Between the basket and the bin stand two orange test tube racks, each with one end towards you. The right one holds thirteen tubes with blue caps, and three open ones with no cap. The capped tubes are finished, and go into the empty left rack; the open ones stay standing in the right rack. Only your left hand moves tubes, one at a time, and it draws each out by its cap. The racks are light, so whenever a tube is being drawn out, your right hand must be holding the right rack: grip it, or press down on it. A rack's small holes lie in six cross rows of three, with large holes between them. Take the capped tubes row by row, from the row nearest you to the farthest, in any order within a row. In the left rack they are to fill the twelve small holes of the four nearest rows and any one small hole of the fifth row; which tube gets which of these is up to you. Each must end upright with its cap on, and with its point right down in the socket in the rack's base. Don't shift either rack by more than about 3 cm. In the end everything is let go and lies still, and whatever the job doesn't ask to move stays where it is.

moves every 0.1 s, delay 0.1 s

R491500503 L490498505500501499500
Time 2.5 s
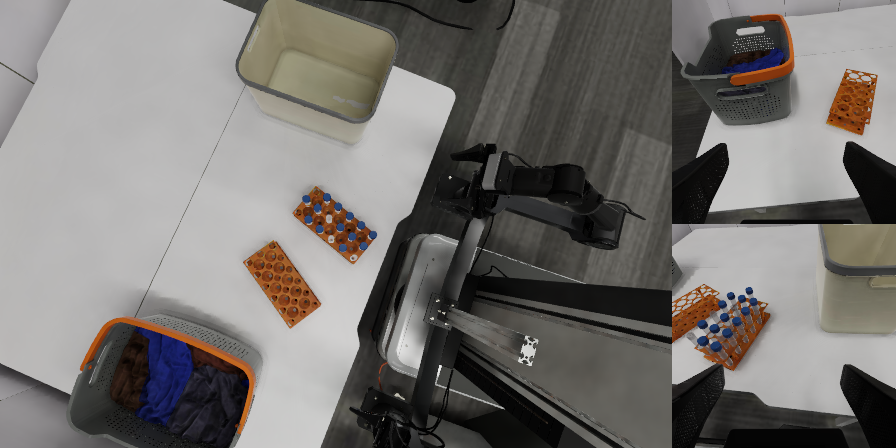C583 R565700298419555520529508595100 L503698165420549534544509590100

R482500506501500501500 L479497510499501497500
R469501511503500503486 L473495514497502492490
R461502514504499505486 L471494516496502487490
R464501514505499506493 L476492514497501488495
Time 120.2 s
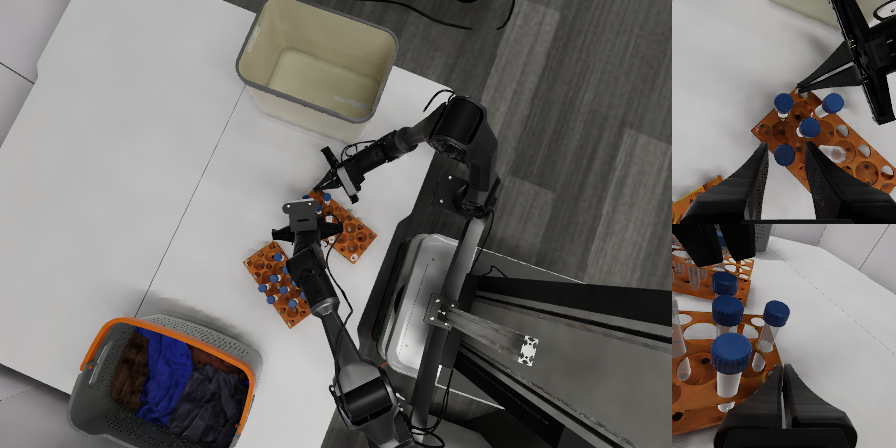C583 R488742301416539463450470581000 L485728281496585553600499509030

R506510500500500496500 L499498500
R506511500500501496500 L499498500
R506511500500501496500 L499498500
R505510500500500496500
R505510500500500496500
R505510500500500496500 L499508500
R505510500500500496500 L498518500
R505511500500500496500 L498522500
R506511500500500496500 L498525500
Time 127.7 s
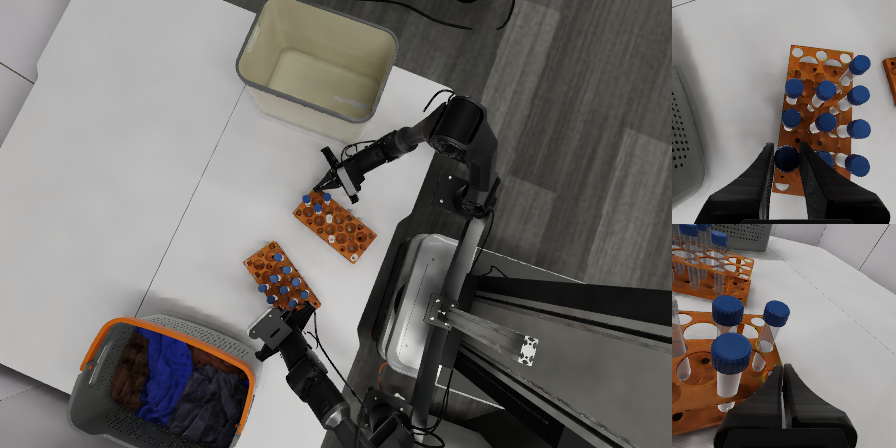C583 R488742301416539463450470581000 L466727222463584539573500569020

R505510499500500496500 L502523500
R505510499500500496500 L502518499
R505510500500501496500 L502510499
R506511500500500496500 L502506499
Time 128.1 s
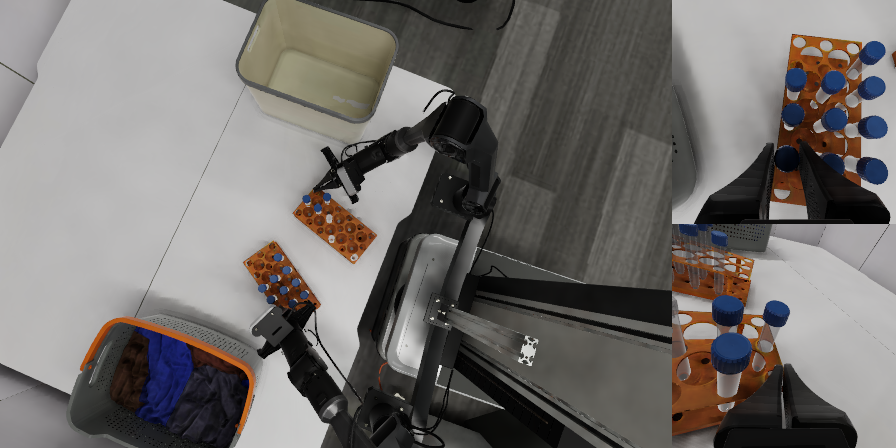C583 R488742301416539463450470581000 L466733222462584539573501568020

R506511499500500496500 L503505499500499498514
R505510499500500496500 L503505498500499498511
R505510500500501496500 L503504499500499498506
R505510500500500496500 L503504498
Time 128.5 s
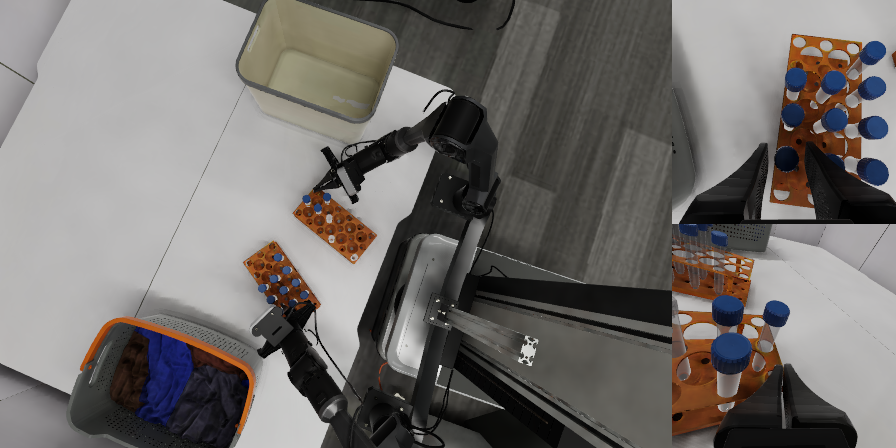C583 R488742301416539463450470581000 L466733222462584539573500569031

R505510499500500496500 L502504498
R505510499500500496500 L502504499
R506511500500500496500 L501490499
R506511500500500496500 L501477499
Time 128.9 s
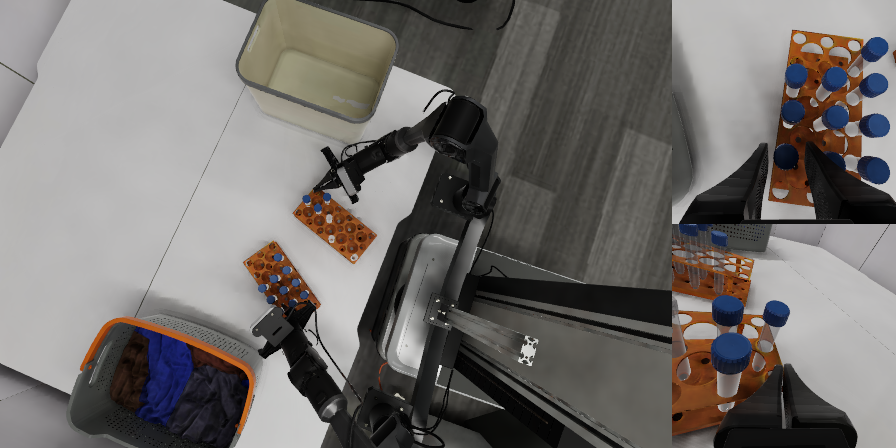C583 R488742301416539463450470581000 L467734222463584539572499569031

R505510500500500496500 L505463512500504500500
R506511500500500496500 L508453524500508501500
R506511500500500496500 L512463534501511502500
R505510500500500496500 L516477539501513502500
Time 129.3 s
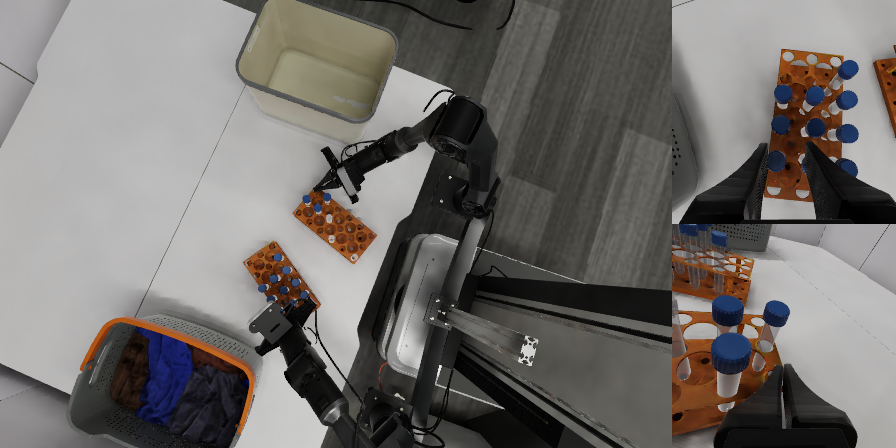C583 R488742301416539463450470581000 L468723228466584542576499565031

R506511500500501496500 L518488541500514501500
R506511500500501496500 L514495530499510501500
R505510500500500496500 L514497530500510500500
R505510500500500496500 L515497534500511500500
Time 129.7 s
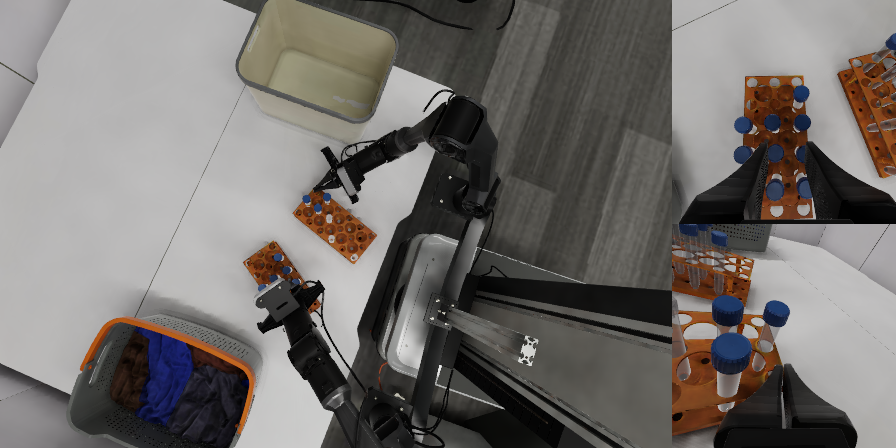C583 R488742301416539463450470581000 L472720239470583546583500555031

R505510500500500496500 L517497541501513501500
R506511500500500496500 L515497532501510500500
R506511500500500496500 L515498532501509500500
R505511500500500496500 L515498535501509500500
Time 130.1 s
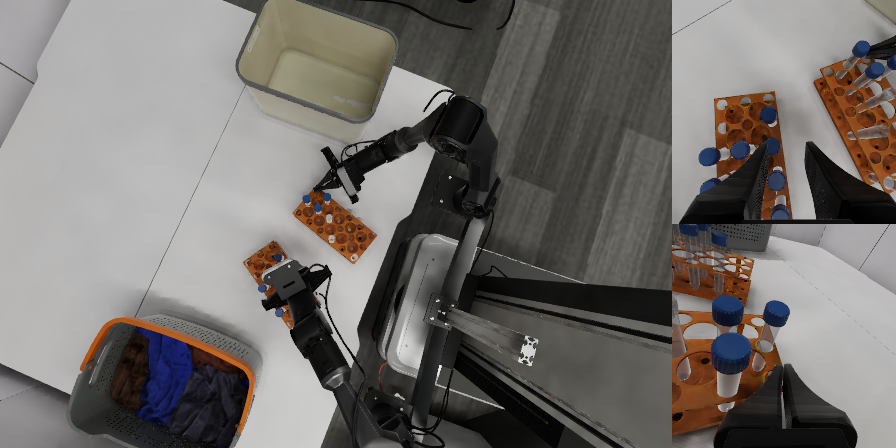C583 R488742301416539463450470581000 L476721249474583550589500546031

R505510500500500496500 L518498541501511501500
R506510500500501496500 L515498531500509501500
R506511500500501496500 L515498532501509500500
R505511500500500496500 L516499535501509500500
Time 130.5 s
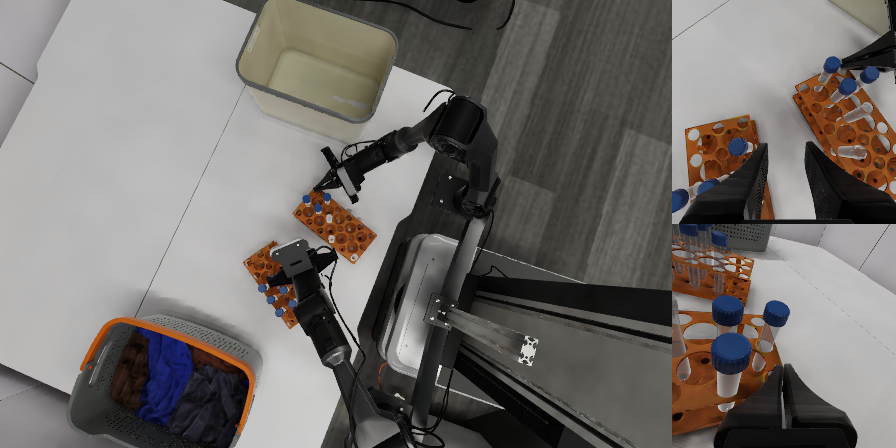C583 R488742301416539463450470581000 L479721260479582553593500537031

R505510500500500496500 L519500541501510500500
R505510500500500496500 L516500531500508500500
R506511500500500496500 L516500530500508500500
R506510500500500496500 L515501530501507500500
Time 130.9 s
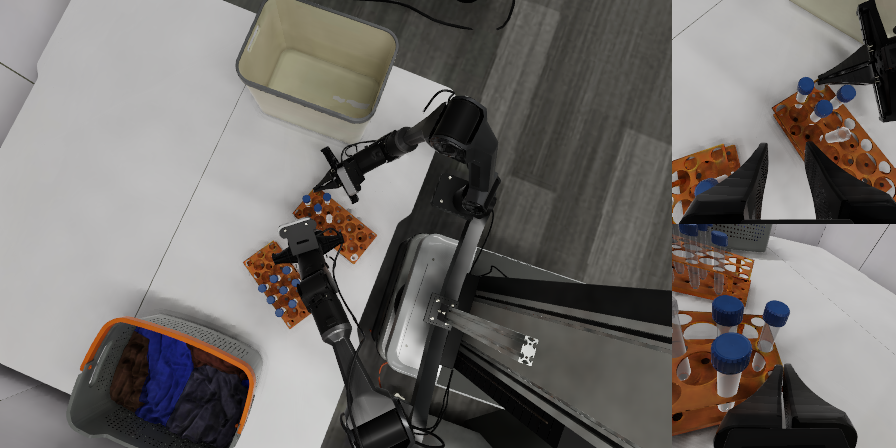C583 R488742301416539463450470581000 L483723272483581556596500529031

R505510500500500496500 L515501531501507500500
R505511500500501496500 L515500527501507500500
R506511500500501496500 L513499521501506500500
R506511500500500496500 L511500516500505500500
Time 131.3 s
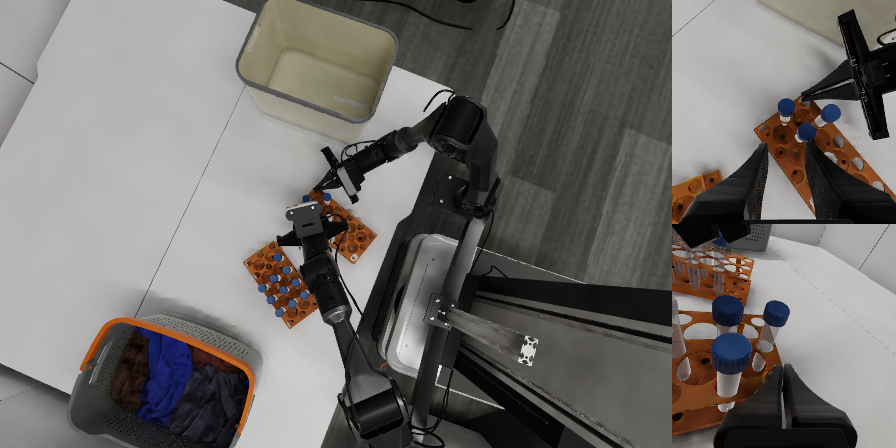C583 R488742301416539463450470581000 L487725282487581558598500522031

R505510499500500496500 L510501513500503500500
R505510500500500496500 L509501511
R505510500500501496500 L508500510500503500500
R505510500500500496500 L507500509
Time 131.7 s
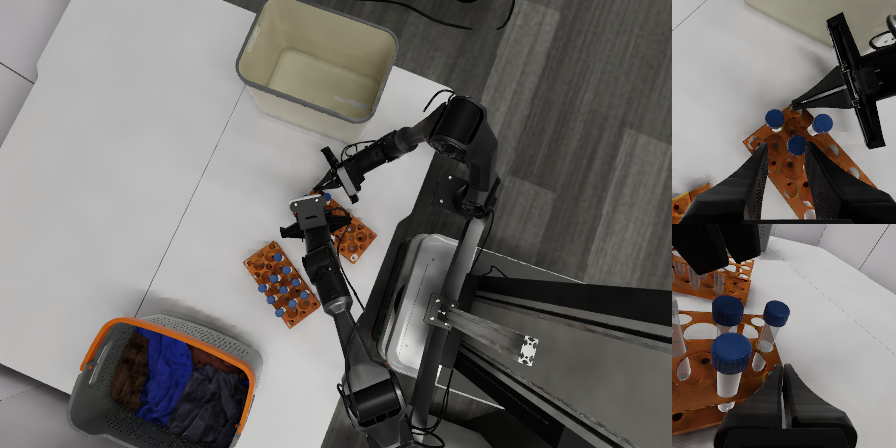C583 R488742301416539463450470581000 L488726285488581558598500519031

R505510500500500496500 L507500509
R506511499500500496500 L508500509
R506511500500500496500 L507498507500502500500
R505510500500500496500 L506496504
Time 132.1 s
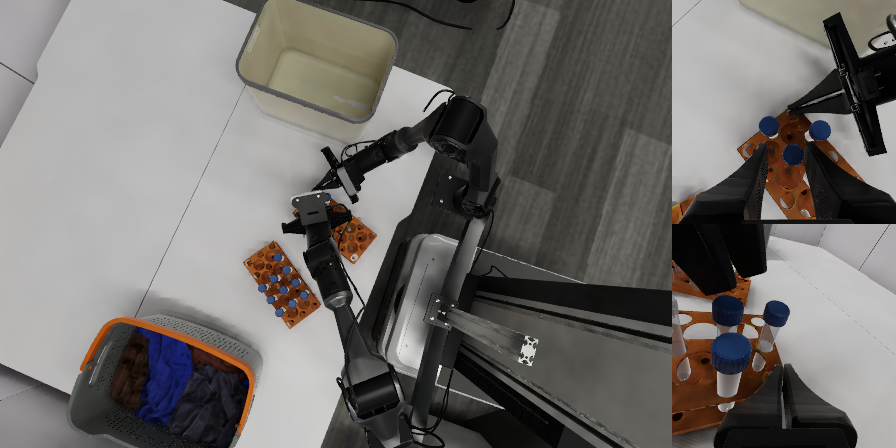C583 R488742301416539463450470581000 L489728287489581558598500518031

R505510500500501496500 L504495502
R506511500500501496500 L504495502
R505511500500500496500 L504495502
R505510500500500496500 L504496502
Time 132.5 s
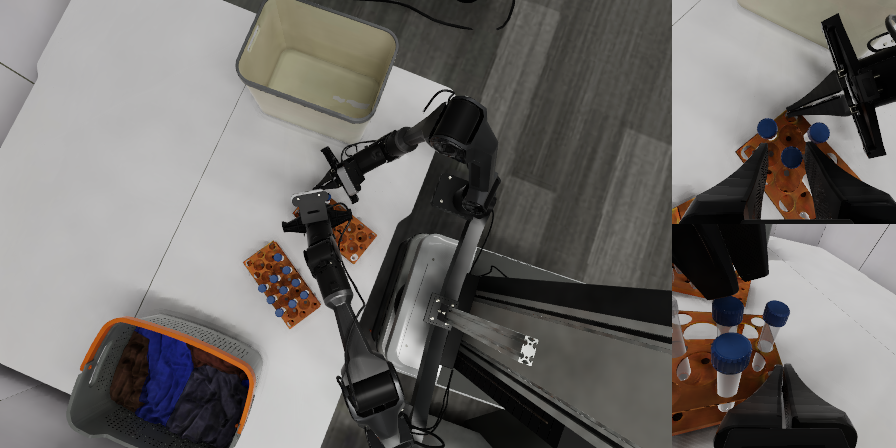C583 R488742301416539463450470581000 L489728288489581558598500518031

R505510500500500496500 L504496501
R506511500500500496500 L503498501
R506511500500500496500 L501498500
R506511500500500496500
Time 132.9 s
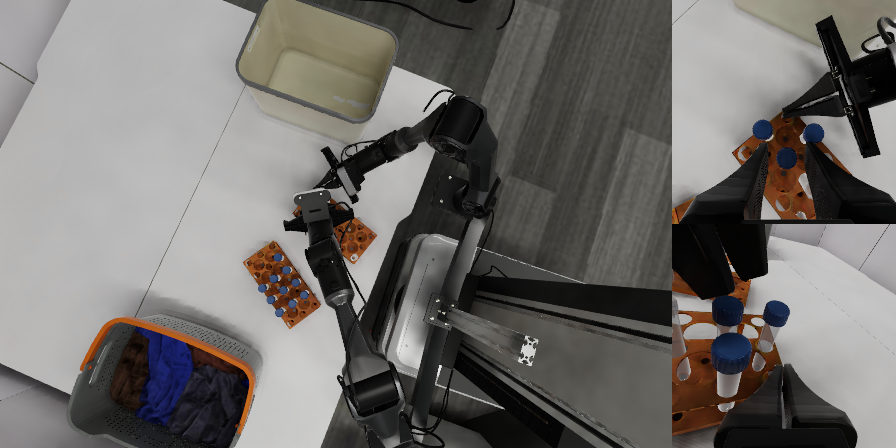C583 R488742301416539463450470581000 L490727288490581558599500517031

R506510500500501496500
R505510500500501496500
R505510500500500496500 L499509500
R505510500500500496500 L499519499
R505510499500500496500 L499524499
R506511500500500496500 L499525500
R506511500500500496500 L499518500
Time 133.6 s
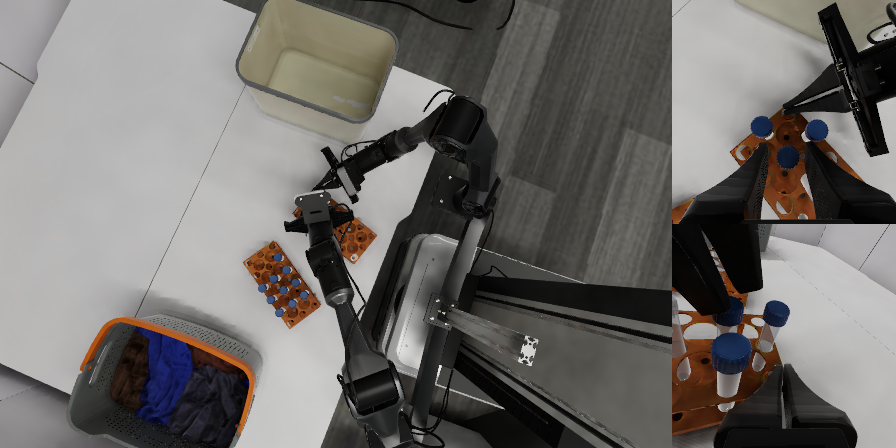C583 R488742301416539463450470581000 L490731288490581558599501516031

R506510500500500496500 L499510501
R506511500500501496500 L499505501
R505511500500501496500 L499503500
R505510500500500496500 L499503500
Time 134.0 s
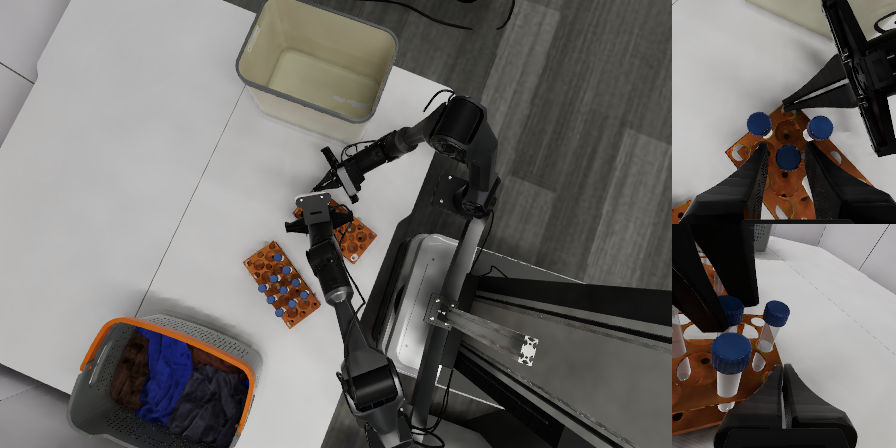C583 R488742301416539463450470581000 L490734288490581558599501516031

R505510500500500496500 L499504500
R505510499500500496500 L499503500501500499482
R506511500500500496500 L499503500501500499482
R506511500500500496500 L499502500500500500491
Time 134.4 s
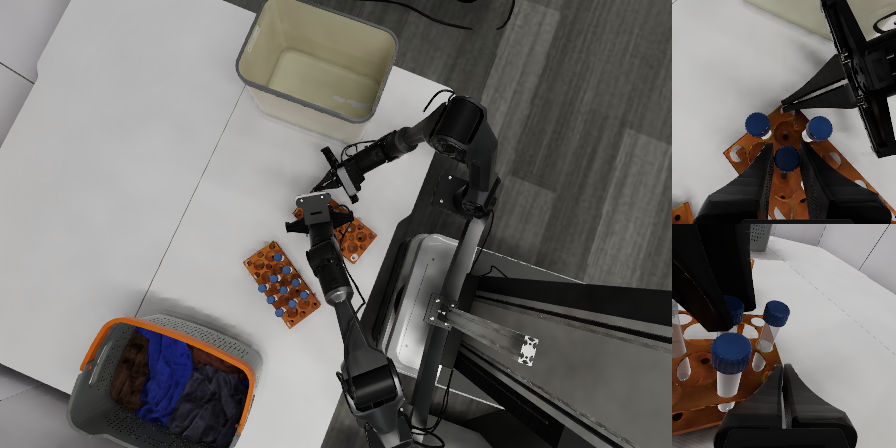C583 R488742301416539463450470581000 L491734288491580559599500516020

R506510500500500496500 L500502499500500500493
R505510500500501496500 L499502499499499500493
R505511500500501496500 L499502499499500500493
R505510500500500496500 L500490499
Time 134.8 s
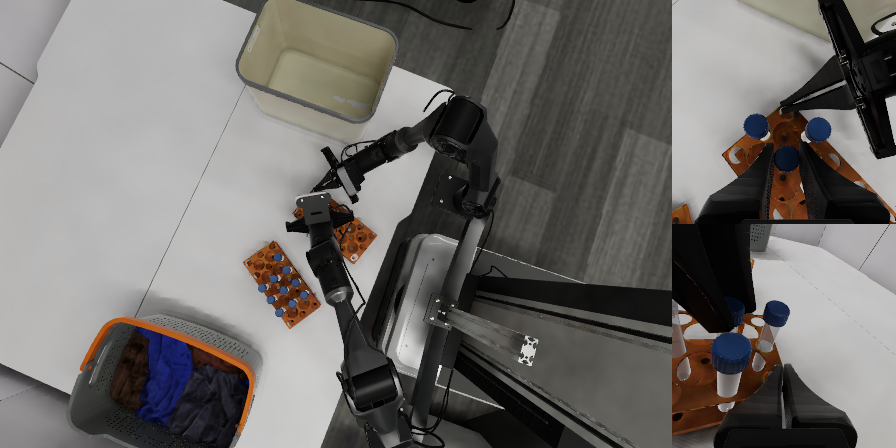C583 R488742301416539463450470581000 L491734289490580559599500516020

R505510499500500496500 L500478499
R506510499500500496500 L500457499
R506510500500500496500 L500437500
R505511500500500496500 L499426493
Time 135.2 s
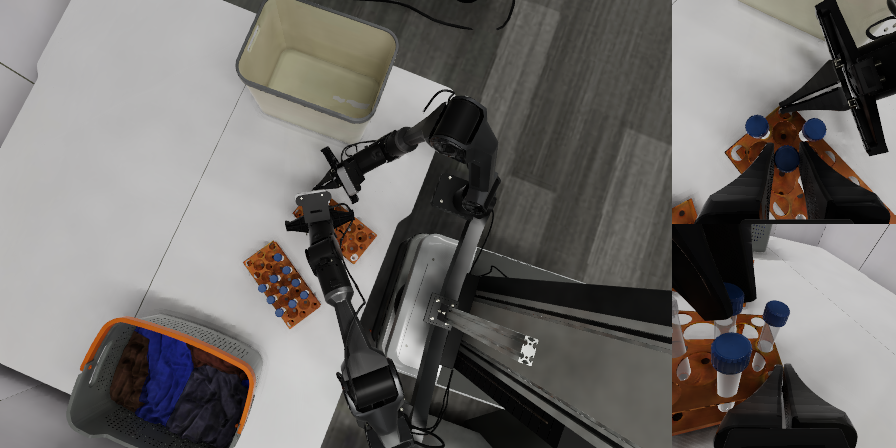C583 R488742301416539463450470581000 L491727289491582557599500515020

R505510500500500496500 L498425485502498501490
R506510500500500496500 L498445472
R506511500500500496500 L497463462
R506511500500501496500 L496476457
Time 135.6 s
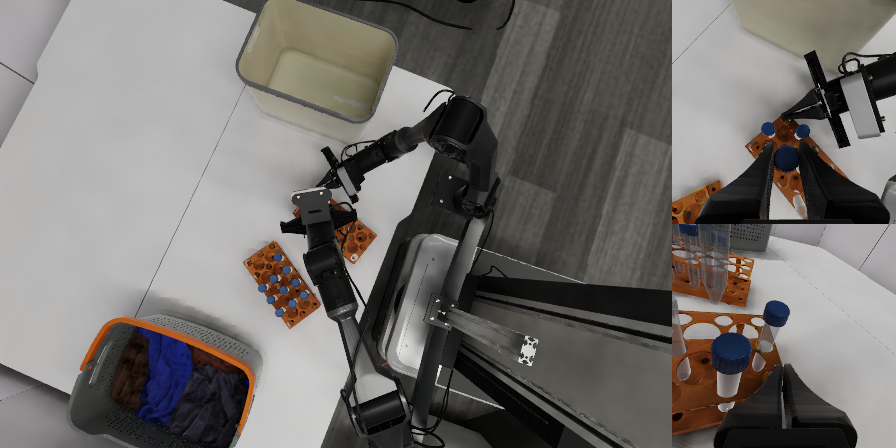C583 R488742301416539463450470581000 L490708282490580559599500517020

R506510500500500496500 L497485469
R505510500500500496500 L499486470501499500490
R505510500500500496500 L500486466
R505510500500500496500 L499485459
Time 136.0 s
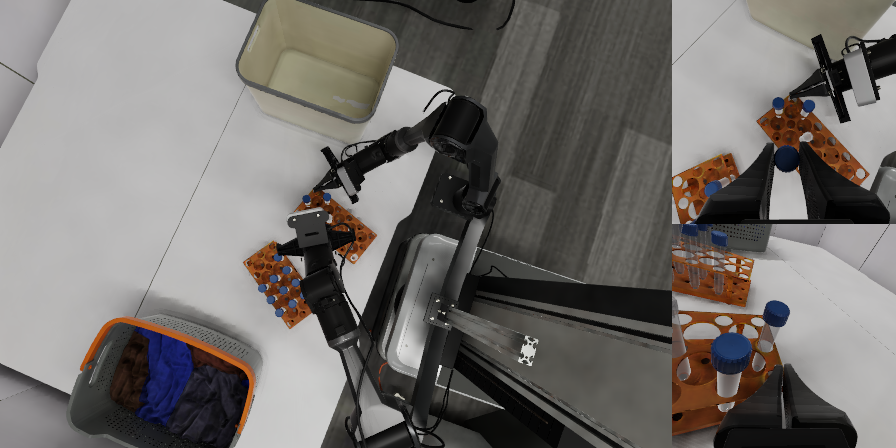C583 R488742301416539463450470581000 L490706272489582557598500518020

R506511500500500496500 L498485472
R506511500500501496500 L498486472502499501490
R505510500500500496500 L498488468
R505510500500500496500 L498488460502498501490
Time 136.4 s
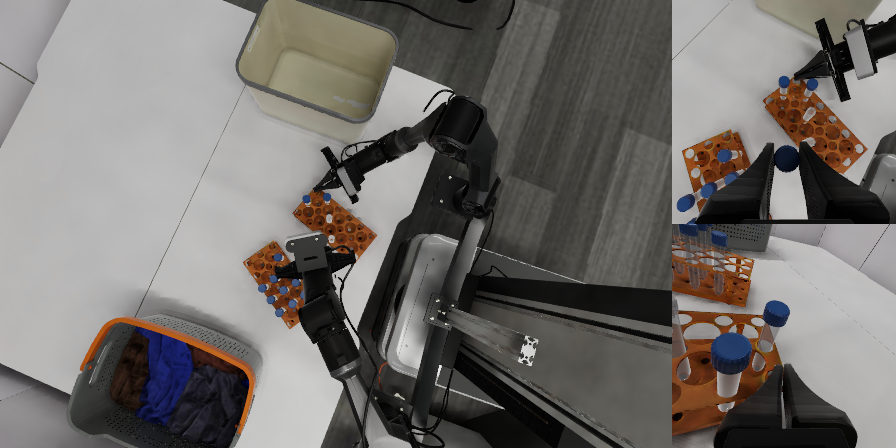C583 R488742301416539463450470581000 L489703260489582557598500519020

R505510499500500496500 L498489471503499501490
R506511500500500496500 L499489472503498501490
R506511500500500496500 L498490468502498501490
R505510500500500496500 L498491460502497501490
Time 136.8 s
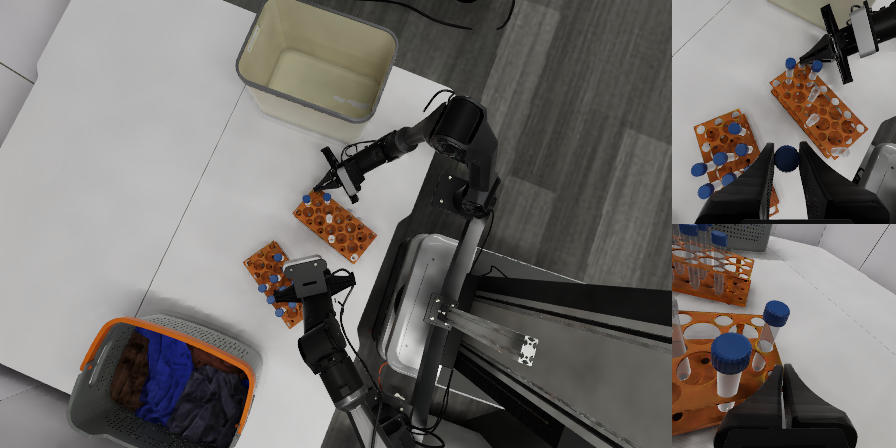C583 R488742301416539463450470581000 L488702247487582557598500522020

R505510500500501496500 L499492471
R506511500500501496500 L500495470502498500490
R506511500500500496500 L500497466501498500490
R505510500500500496500 L499499459501497500490
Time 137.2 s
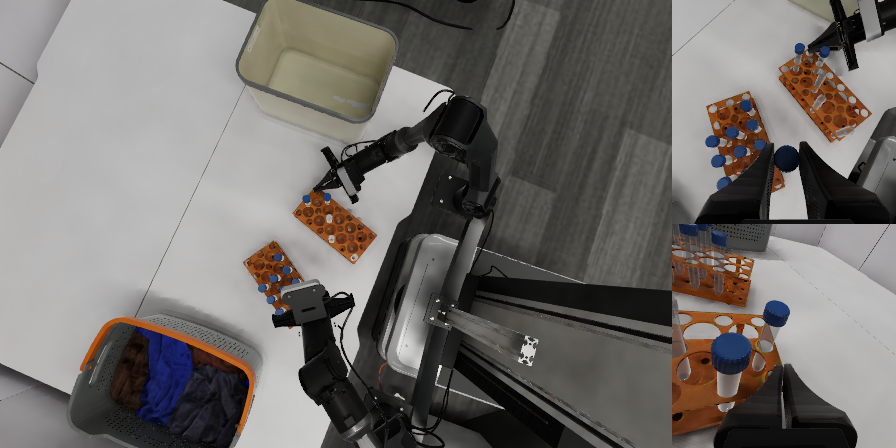C583 R488742301416539463450470581000 L487701238485581557597500525020

R505510500500500496500 L501498471
R505510500500500496500 L502511481501499500490
R506511500500500496500 L502521487501499500490
R506511500500500496500 L502525490
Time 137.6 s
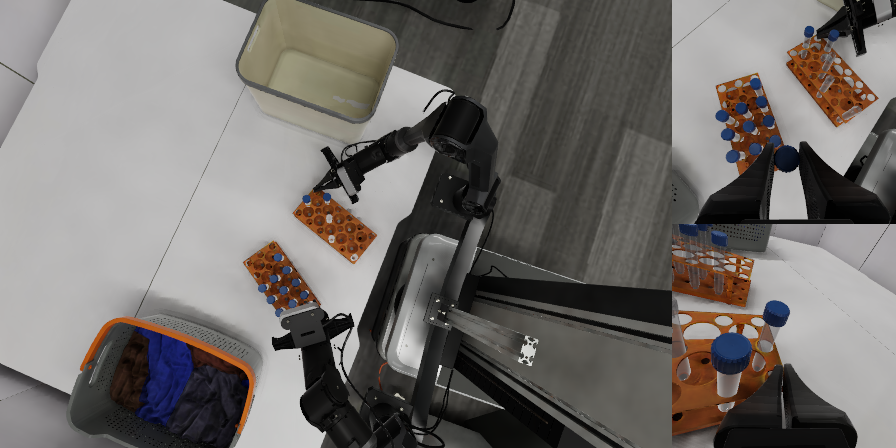C583 R488742301416539463450470581000 L488706227485581556596500527020

R505510500500501496500 L499518493502498501490
R505510500500500496500 L498513498503499502490
R505511500500500496500 L498509500503499502490
R506511499500500496500 L499508501
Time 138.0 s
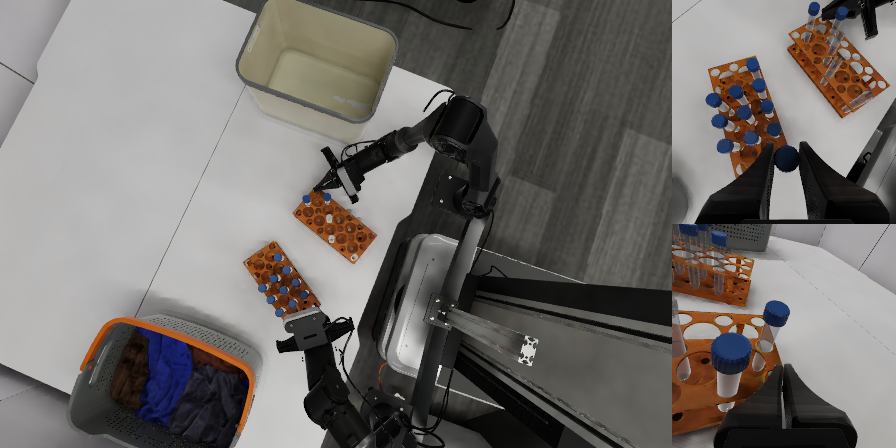C583 R488742301416539463450470581000 L488713225484581556596500528020

R506510500500500496500 L499507501
R505510500500500496500 L499506502
R505510500500501496500 L499506502
R506511500500500496500 L499507502
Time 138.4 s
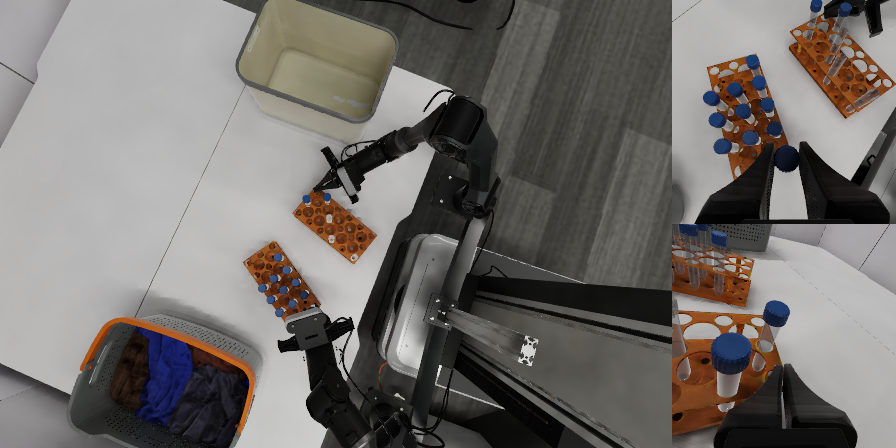C583 R488742301416539463450470581000 L488716225483580557596500529020

R506511500500500496500 L500507502
R505510499500500496500 L500506501
R505510500500500496500 L499503501
R506511500500500496500 L499500502
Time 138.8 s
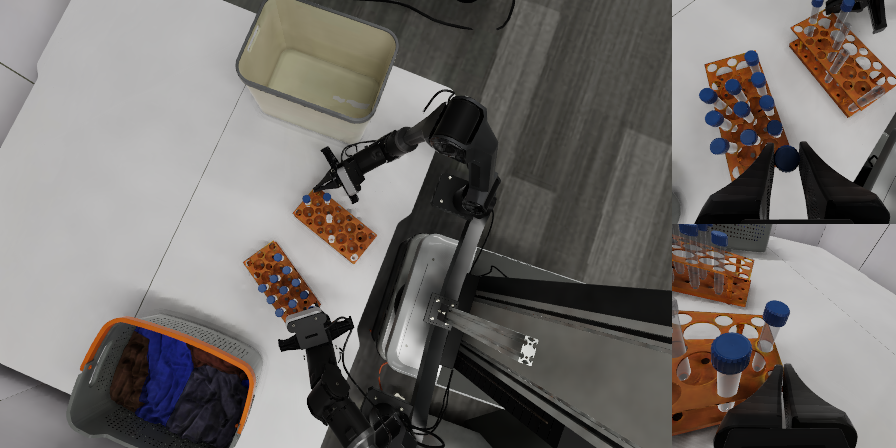C583 R488742301416539463450470581000 L488718225483580557596500529020

R506511500500500496500 L499499502
R506511500500500496500 L499498501
R505510500500501496500 L499498501
R505510500500501496500
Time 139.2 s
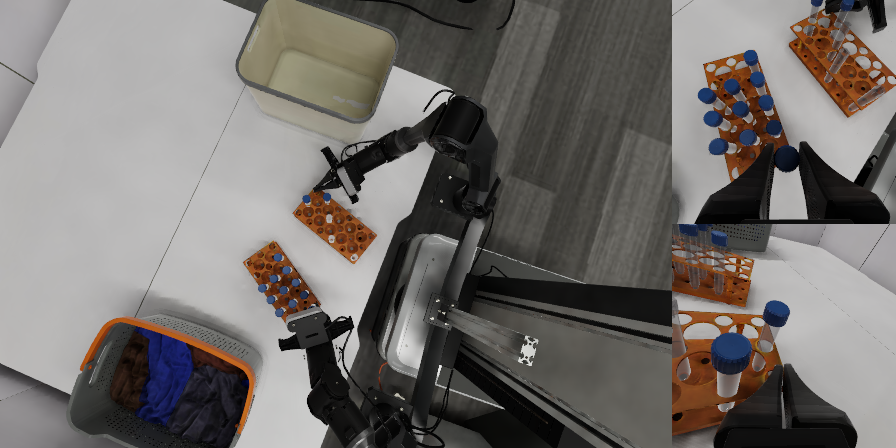C583 R488742301416539463450470581000 L488718225483580557596500528020

R505511500500500496500
R505510499500500496500
R506510499500500496500 L500505500
R506511500500500496500 L501512500
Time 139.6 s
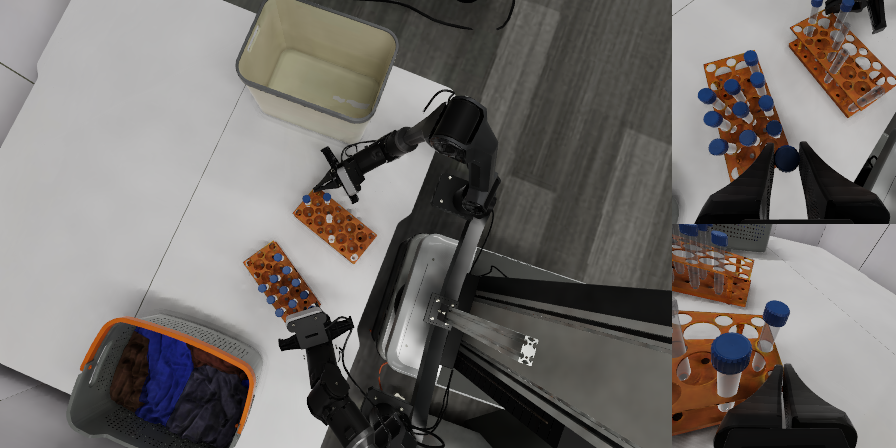C583 R488742301416539463450470581000 L488718226483580558596500529020

R505511500500500496500 L501526499
R505510500500501496500 L502538499
R506510500500501496500 L501531499
R506511500500500496500 L501526499
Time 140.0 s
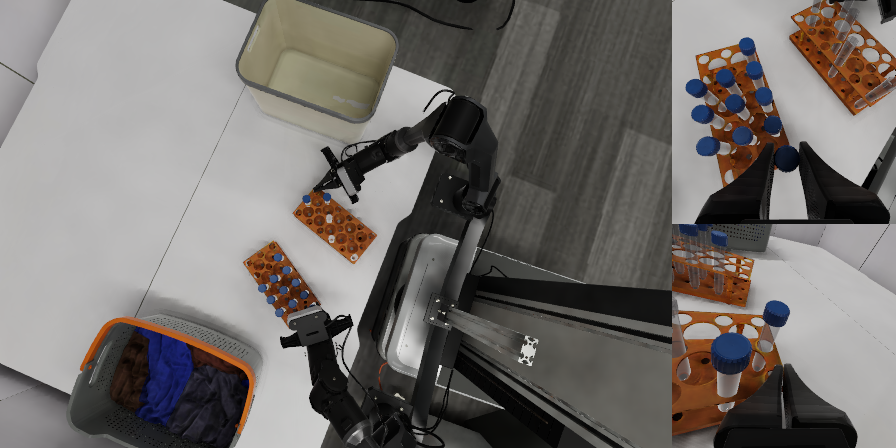C583 R488742301416539463450470581000 L488728225483580558596500528020

R505510500500500496500 L501524500
R505510500500500496500 L501520500
R505510500500501496500 L501515499
R505511500500500496500 L502507500
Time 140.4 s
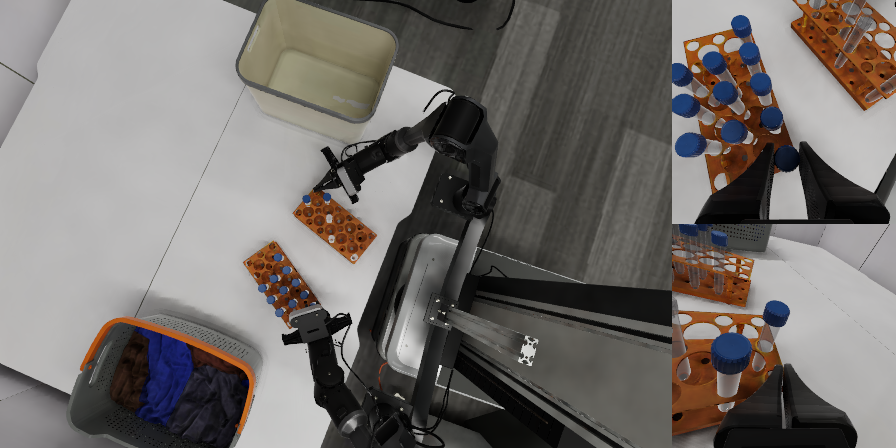C583 R488742301416539463450470581000 L488734226482580558596501529020

R505510500500500496500 L502503499
R506511499500500496500 L502501499499501499514
R506511500500500496500 L502501499499501499511
R505510500500500496500 L502501499499501499506
